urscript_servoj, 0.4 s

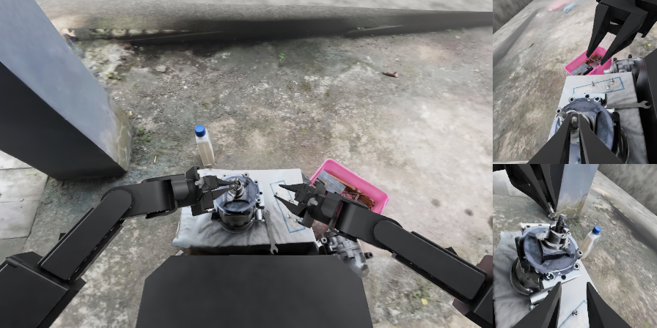R joints -4 38 48 -101 -4 12 3, 425 -65 427, 52 77 -37, 85 -42 33, 26. L joints 3 -30 -27 101 2 -44 -8, 432 64 448, 34 -83 -44, -93 -22 -31, 8. Torso joints 240. Base. Camera 217 25 934, 50 -1 -87, 0 -100 1
servoj([-0.0647, 0.6585, 0.8336, -1.7666, -0.0769, 0.2022, 0.0508]) # right
rq_move(189) # right
servoj([0.0510, -0.5297, -0.4780, 1.7650, 0.0304, -0.7692, -0.1323]) # left
rq_move(234) # left
set_torso([0.240])
set_base([0.000, 0.000, 0.0000])

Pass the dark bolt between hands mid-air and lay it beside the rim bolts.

servoj([0.2002, 0.3737, 0.7436, -1.6995, -0.0856, -0.2265, 0.2621]) # right
rq_move(186) # right
servoj([-0.1673, -0.5196, -0.3057, 1.7683, 0.2284, -0.5398, -0.5208]) # left
rq_move(255) # left
set_base([0.000, 0.000, 0.0001])
